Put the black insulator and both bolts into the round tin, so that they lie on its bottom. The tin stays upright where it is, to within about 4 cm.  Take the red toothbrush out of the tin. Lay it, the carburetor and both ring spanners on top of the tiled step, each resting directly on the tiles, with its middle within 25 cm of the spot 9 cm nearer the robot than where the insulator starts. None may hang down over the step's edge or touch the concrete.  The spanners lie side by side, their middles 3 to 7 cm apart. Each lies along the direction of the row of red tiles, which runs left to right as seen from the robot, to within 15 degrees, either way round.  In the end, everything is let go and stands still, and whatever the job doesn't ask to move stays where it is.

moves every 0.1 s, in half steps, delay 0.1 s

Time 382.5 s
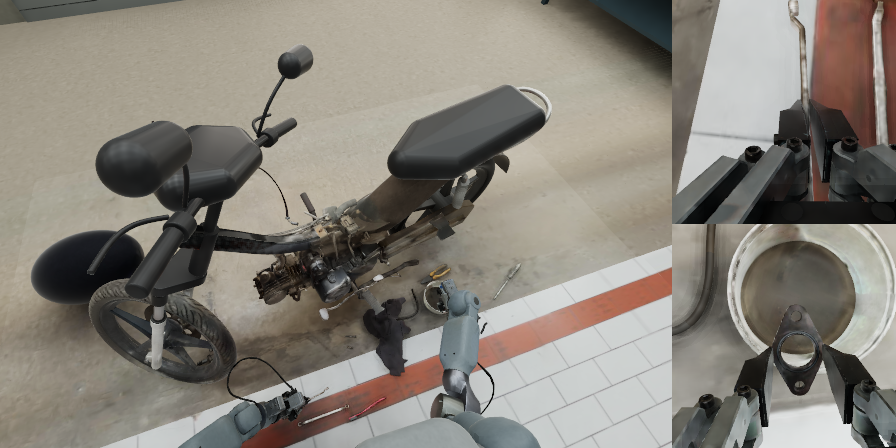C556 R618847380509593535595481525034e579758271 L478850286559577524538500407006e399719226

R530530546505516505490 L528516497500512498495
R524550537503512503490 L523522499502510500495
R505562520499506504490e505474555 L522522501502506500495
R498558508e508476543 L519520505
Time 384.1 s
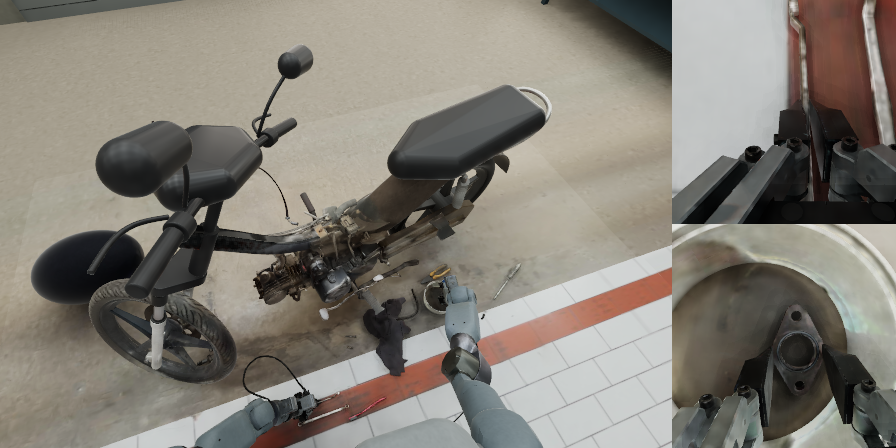C556 R625867391511593536597483516034e588745294 L486860286560577520531500405006e406727230

R496502499 L505496505
R496502499 L505496505
R496502499 L505496505
R496502499 L503496505
R496502499 L503496505
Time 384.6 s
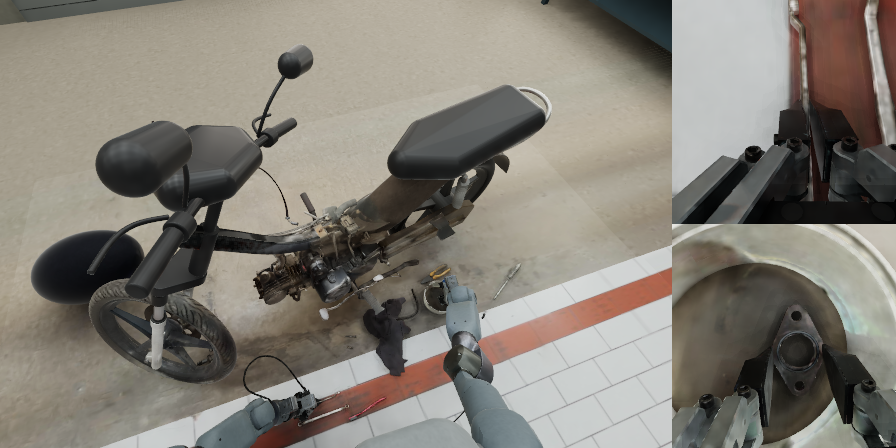C556 R625867391510593536597483516034e589744295 L486860286560577520531500405006e406728230

R496502499 L503496503
R496502499
R496502499
hold
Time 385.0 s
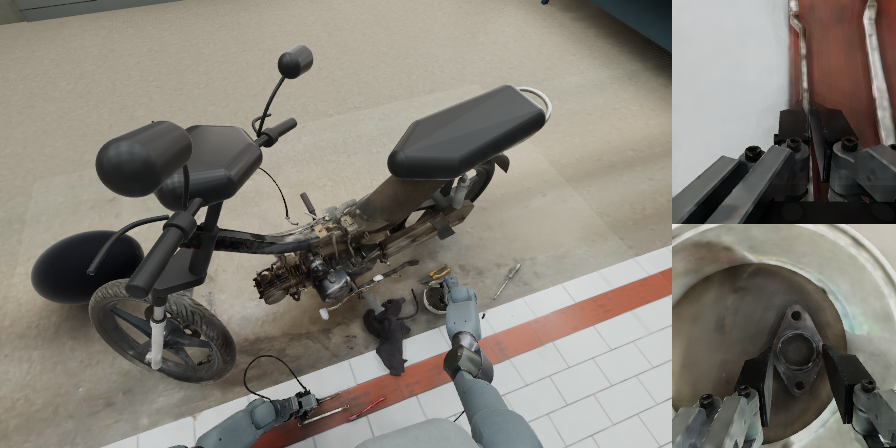C556 R625867391510593536597483516034e589744295 L487859287561577520531500405006e406728231

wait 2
R498500500500500500516 L500500500500502500516
R498500500500500500516 L500500500500502500516
R498500500500500500513 L500502500498500500513
R506498501
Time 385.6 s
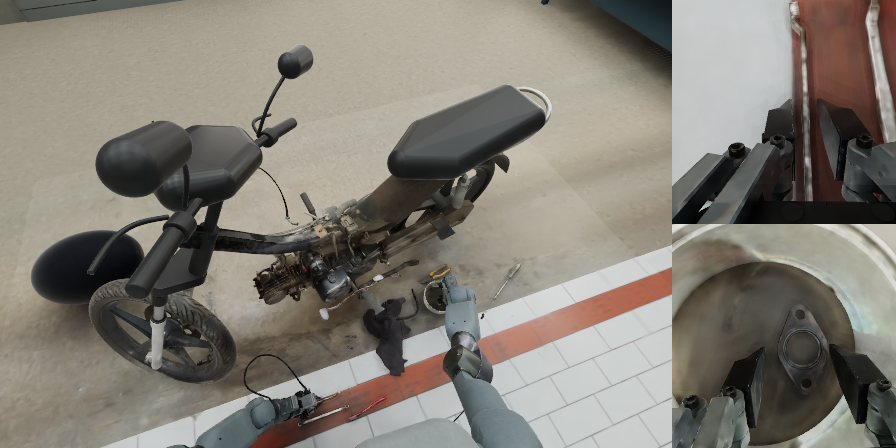C556 R623868391510593536597484516048e589744295 L487859287561577520531500405020e406728231

R508498502
R506498501
R505496503
R503496503
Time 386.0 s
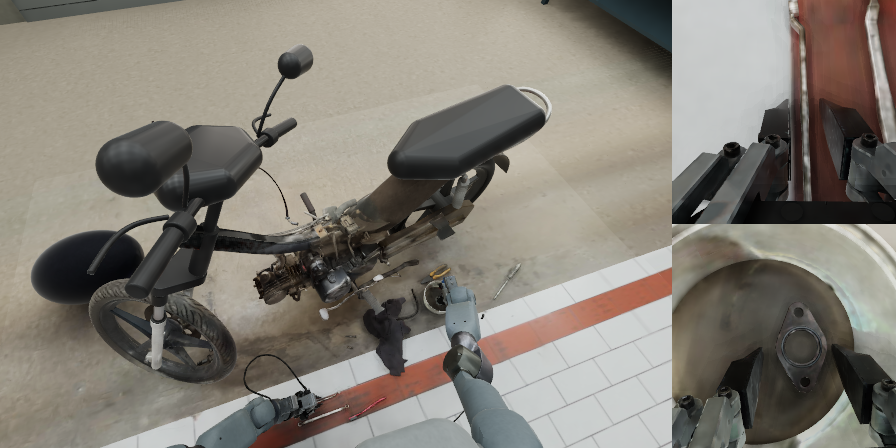C556 R624868391510593536597483516048e589744295 L487859287561577519530500405020e406728231

hold
hold
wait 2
R498488493 L490488498
R497472489 L481476493
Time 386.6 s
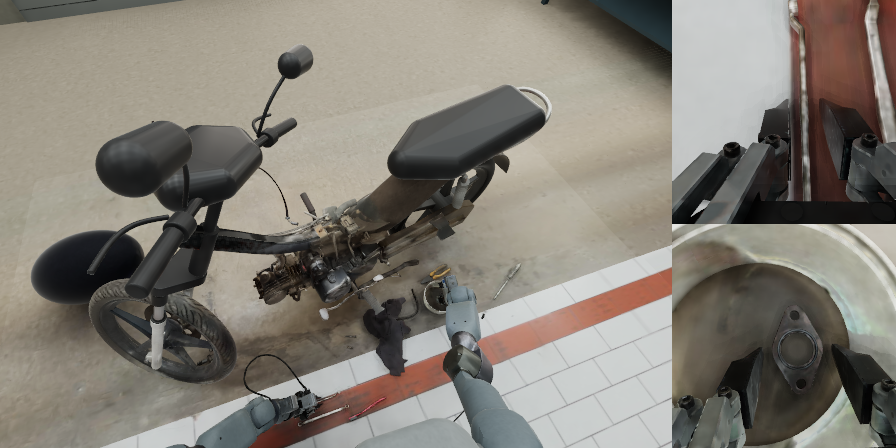C556 R624866390510593536597484516048e587746293 L487859286561577519530500405020e405726230

R499452487 L473456493
R505436489 L475442492
R504426491 L469442509502504509500
R500424490503498497500 L464448522502508517500
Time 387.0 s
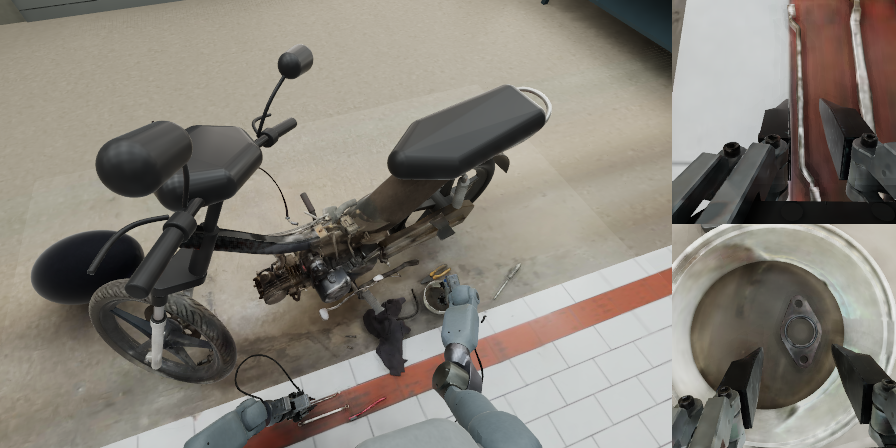C556 R622856387509593535597484516048e580753283 L479850285558579518530500405020e400720228

R487436478503490497500 L462458538504512524500
R475448467503486497500 L456472545503514530500e491480510
R462470454503482497495 L455476547502514533500e496486516
R457480450503478497495 L454474552504512532500
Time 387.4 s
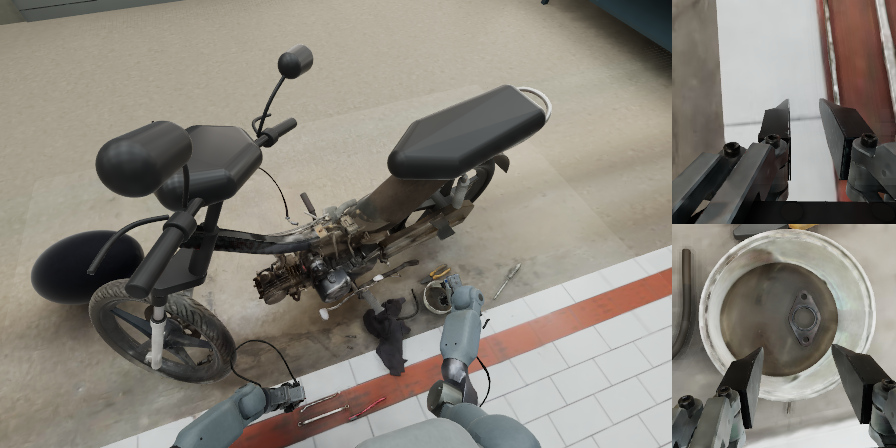C556 R617845381507592538595483524047e576758271 L468845293540590514520507402020e397714230

R454488445503476497493 L458474552503514532505
R455488448503476497500e485518426 L453478548502514533506
R453490447503476497495 L455478549503514532505
R453488449503478497500 L454478546502514533500
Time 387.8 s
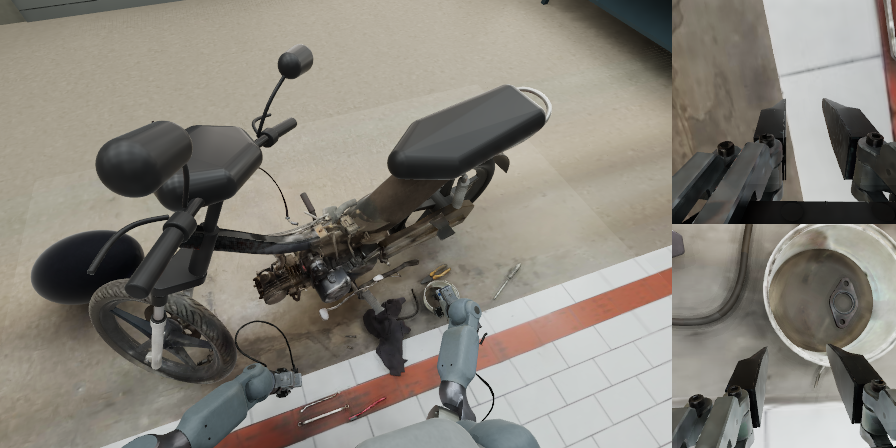C556 R607843370502592540590481540040e575762256 L458841302519597513508511401025e398711237

R451490447503478497494 L451478548502514533500
R449490448502476499500e523506425 L455480547502514533500
R449492448502476499494e535504426 L449482547502514533500e516496543
R453494449501474496500 L450482545502514533500e518498544
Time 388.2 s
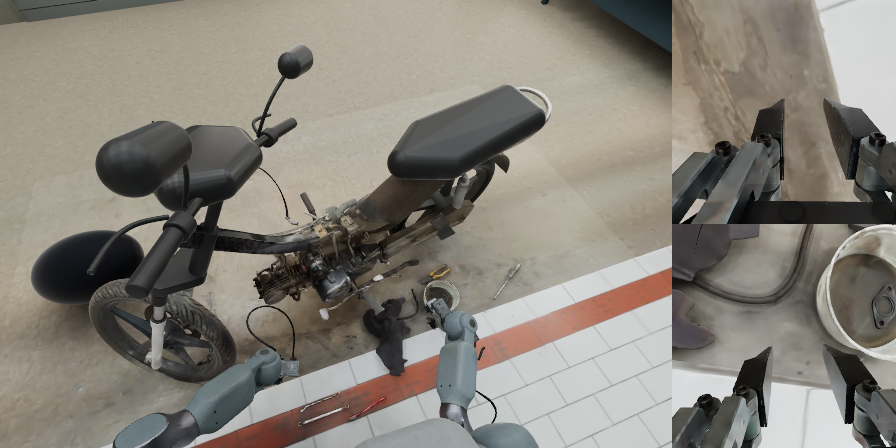C556 R597841360496591541582479554033e575763243 L447837312495599513495513401026e401709247

R444496453503474497494 L447482547502512533505
R440496458503474497500 L449480547500512533505
R436500459500474498494e550492448 L445480546502512535505
R435500463502474499500e564490456 L443480546502514535500
